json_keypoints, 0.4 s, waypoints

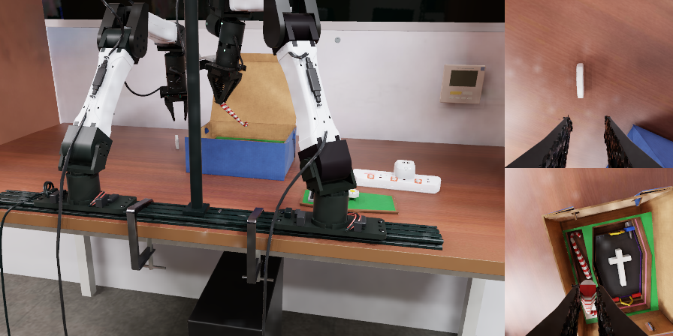R 325 48 191, 9 20 -98, 97 -24 4, 11. L 494 228 104, 22 5 -98, 39 -92 4, 27. Camera -749 -257 367, 93 19 -31, 20 -98 1
{"right": {"points": [314.6, 23.2, 308.5, 310.0, 51.4, 190.9, 340.5, 43.7, 192.0]}, "left": {"points": [468.2, 222.1, 221.4, 503.2, 206.5, 105.3, 485.1, 249.7, 103.5]}}

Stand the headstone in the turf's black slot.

{"right": {"points": [307.1, 27.6, 294.3, 308.8, 52.7, 176.6, 328.1, 47.4, 177.4]}, "left": {"points": [468.7, 226.2, 213.8, 501.3, 214.3, 96.5, 482.2, 258.0, 96.4]}}
